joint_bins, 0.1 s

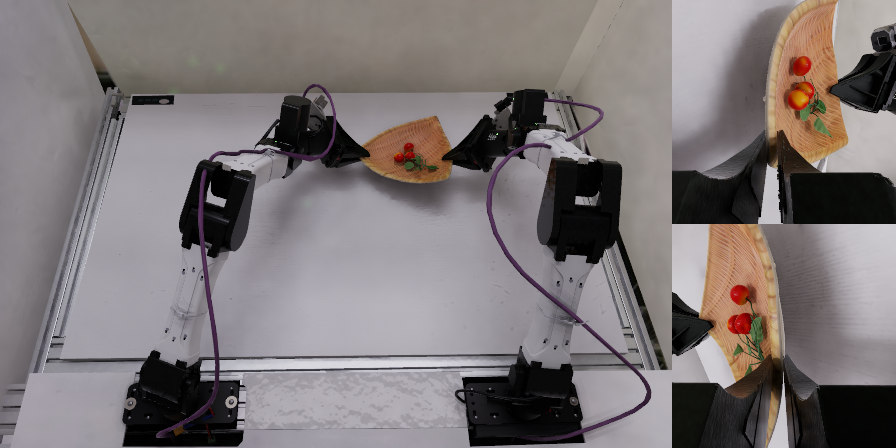R joints -6 129 95 -21 -39 37, 520 -227 71, 50 59 -64, -25 -61 -76, 9. L joints -21 147 110 7 40 -58, 540 -32 59, 40 -83 -39, -1 -43 90, 9. Camera -183 24 963, 51 0 -86, 0 -100 -1

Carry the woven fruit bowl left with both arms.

128 128 129 127 128 128 0 128 128 128 128 128 128 0
